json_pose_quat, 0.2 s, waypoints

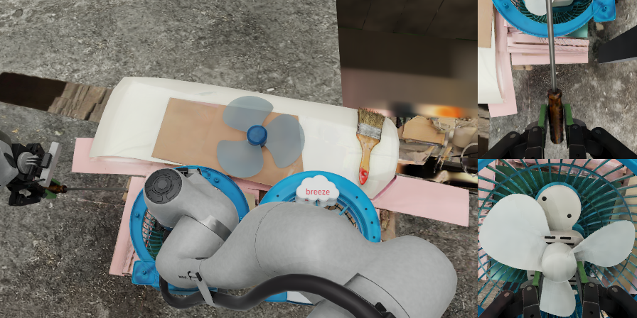R 369 144 111, 3 -5 -100, 18 -98 5, 39. L 383 431 284, 0 -30 -95, -100 0 0, 19. Camera 78 -7 1261, 39 5 -92, 12 -99 0
{"right": {"position": [0.369, 0.144, 0.111], "rotation": [0.025, 0.996, 0.089, 0.011], "gripper": 0.039}, "left": {"position": [0.383, 0.431, 0.284], "rotation": [0.108, 0.700, -0.697, 0.110], "gripper": 0.019}}

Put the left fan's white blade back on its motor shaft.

{"right": {"rotation": [0.026, 0.996, 0.089, 0.010], "gripper": 0.059}, "left": {"gripper": 0.000}}
